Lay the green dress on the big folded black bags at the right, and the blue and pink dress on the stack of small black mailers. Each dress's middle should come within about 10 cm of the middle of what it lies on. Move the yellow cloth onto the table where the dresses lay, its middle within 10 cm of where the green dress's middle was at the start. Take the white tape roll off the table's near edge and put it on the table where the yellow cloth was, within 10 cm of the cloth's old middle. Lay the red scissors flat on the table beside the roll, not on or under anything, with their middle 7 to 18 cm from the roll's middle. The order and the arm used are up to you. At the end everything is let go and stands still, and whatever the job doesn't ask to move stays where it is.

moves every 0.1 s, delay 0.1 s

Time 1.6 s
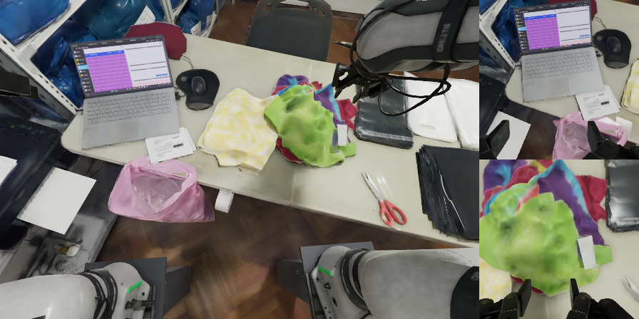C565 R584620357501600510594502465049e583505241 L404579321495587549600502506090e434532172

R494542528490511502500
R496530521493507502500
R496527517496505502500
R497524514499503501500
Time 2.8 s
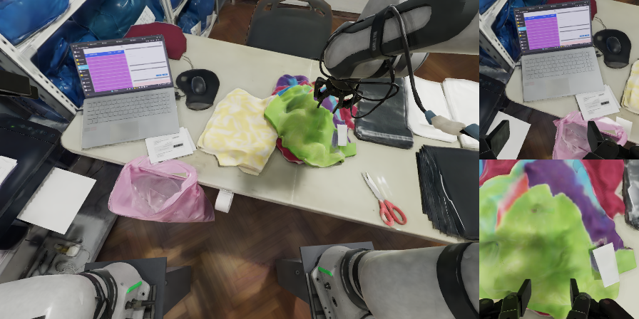C565 R582643366500600499590499456049e583509268 L404579321495587549600502506090e434532172

R499509505
R499508505
R499505504
R499502504
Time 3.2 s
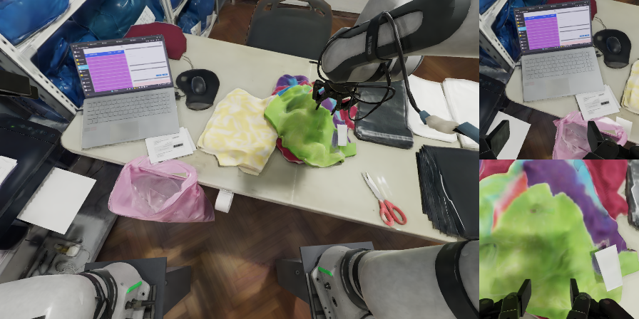C565 R582646366500600499590499456049e583510270 L404579321495587549600502506090e434532172

R499500504
R499499504
R499498504
R499499503
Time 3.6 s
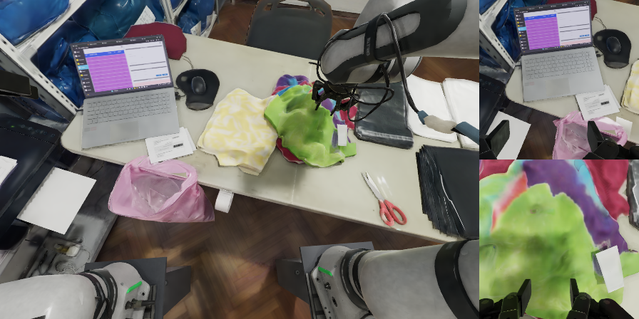C565 R582647366500600499590499456049e583510271 L404579321495587549600502506090e434532172

R500499502
hold
hold
hold
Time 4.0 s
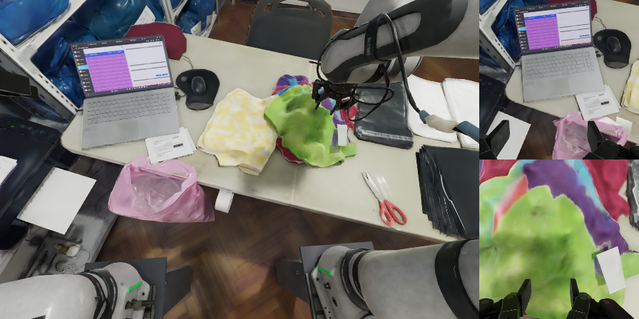C565 R582647367500600500589500455049e583510271 L404579321495587549600502506090e434532172

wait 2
R499509503
R499519506499499500500
R499527508
R499532509
R499529508
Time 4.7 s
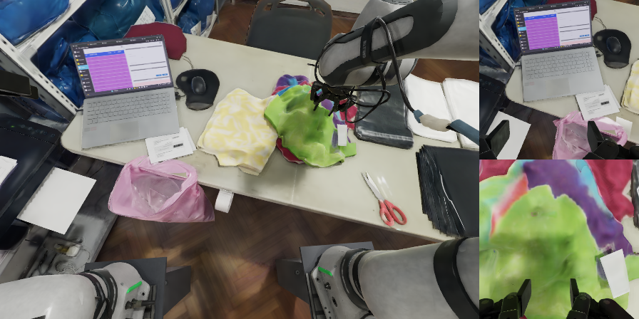C565 R581650368500600500589500455049e583511274 L404579321495587549600502506090e434532172

R500525506
R500516504
R500509502
R500508502500499500460
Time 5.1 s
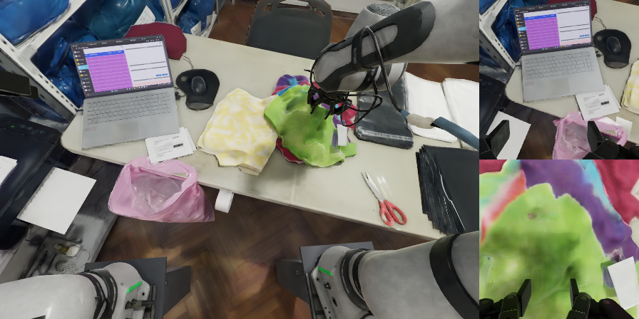C565 R581656369500600500589500455049e583513279 L404579321495587549600502506090e434532172

R500508502500499500460
R501508501500499500460
R506510499499499500464
R505510498499499500473
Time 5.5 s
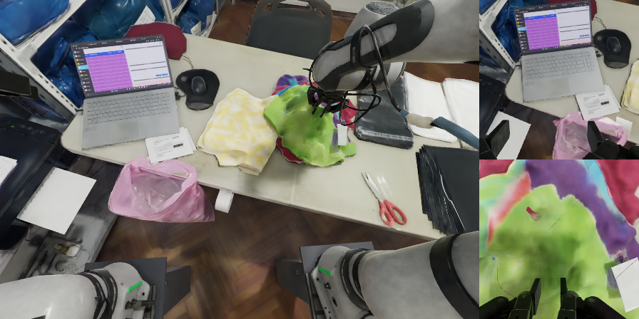C565 R580655370499600500589501455022e583513279 L404579321495587549600502506090e434532172

R502510499499498500483
R498509499499498500491
R498508499499498500491
R498508499499498500491
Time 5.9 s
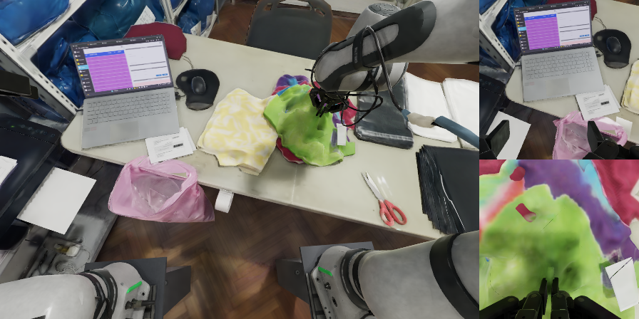C565 R582656370499600500589501454009e583513279 L404579321495587549600502506090e434532172

R498507499
R498507499
R498507499
R498507500
R498485500
R498464500
R499444499
R500426498
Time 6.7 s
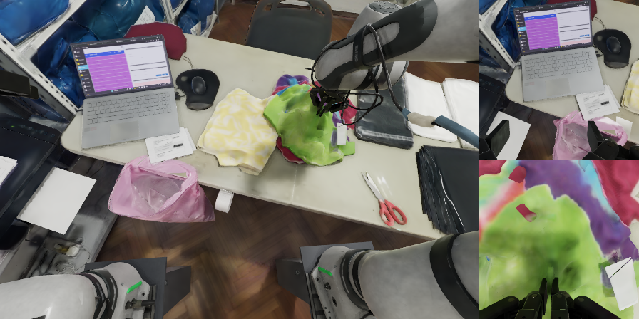C565 R582654370499600500589501455009e583513278 L404579321495587549600502506090e434532172

R505416493
R510413489
R510434486
R509456486
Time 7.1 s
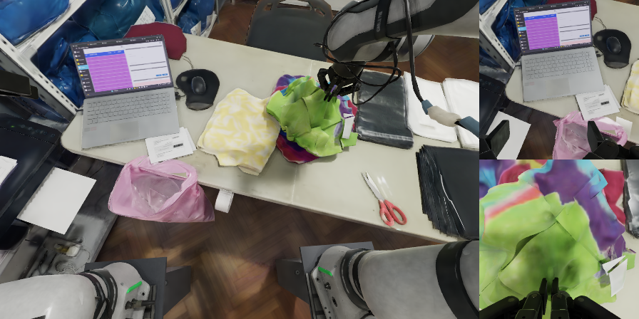C565 R582635372499600500589501455009e583509269 L404579321495587549600502506090e434532172

R506476487
R504488488
R504492489
R504491489
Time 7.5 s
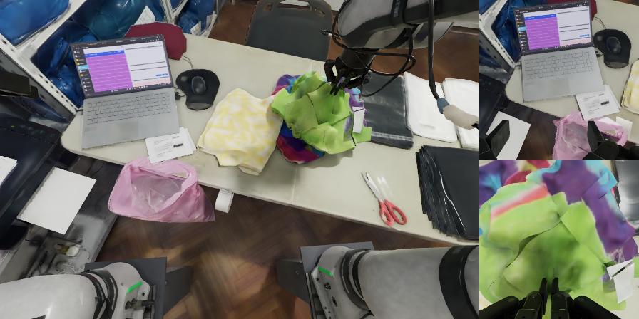C565 R583629371499600501590501455009e583507263 L404579321495587549600502506090e434532172

R503491491
R502491494
R500493496
R499496497
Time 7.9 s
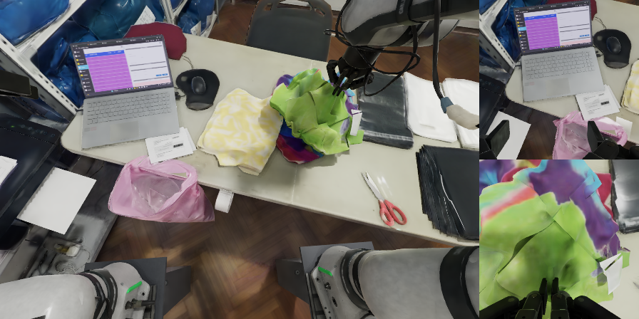C565 R584627369499600499590500456009e583507262 L404579321495587549600502506090e434532172

R499499498
R499501499
R499502500
R499502501
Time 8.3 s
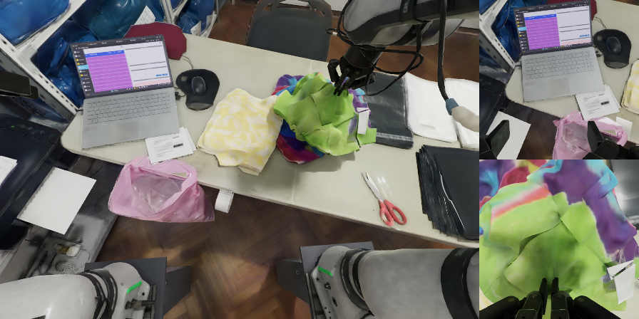C565 R584626368499600499590500456009e583507261 L404579321495587549600502506090e434532172

R500501502
R500501502
R500501502
R500501502
